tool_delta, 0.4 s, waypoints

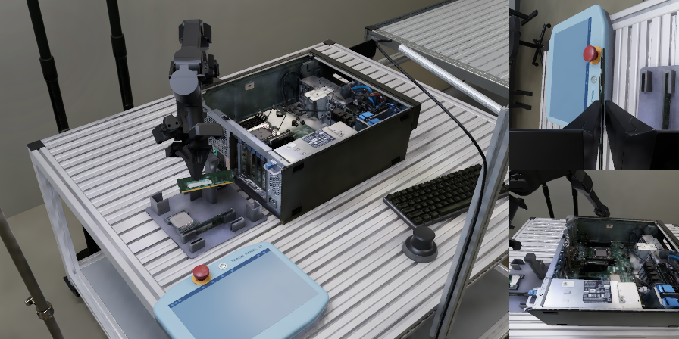R -124 700 910, 11 66 -74, -48 69 54, 2. Camera 873, 0 60 80, 100 0 0

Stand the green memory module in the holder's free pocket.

R473553570497484505498
